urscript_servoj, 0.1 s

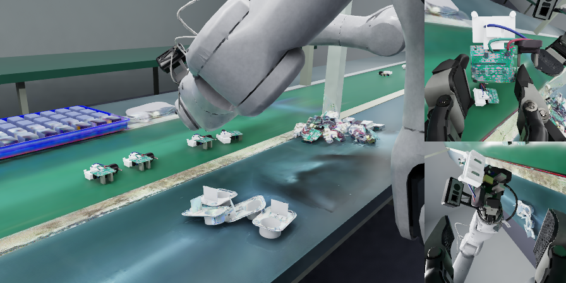R joints -35 -75 71 -54 -1 23 80, 553 -68 232, 13 89 -44, -25 -40 -88, 89. L joints 51 -61 -31 -75 16 -14 14, 547 33 193, 73 -68 0, -56 -61 56, 45. Camera -154 734 355, 65 -69 -31, -73 -69 0
servoj([-0.6079, -1.3007, 1.2338, -0.9507, -0.0191, 0.4100, 1.3937]) # right
rq_move(67) # right
servoj([0.8978, -1.0691, -0.5404, -1.3063, 0.2785, -0.2489, 0.2407]) # left
rq_move(160) # left

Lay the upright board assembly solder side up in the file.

servoj([-0.5714, -1.2840, 1.1841, -0.8930, -0.0623, 0.2431, 1.4182]) # right
rq_move(81) # right
servoj([0.8969, -1.0224, -0.5397, -1.4139, 0.2483, -0.0548, 0.1169]) # left
rq_move(193) # left
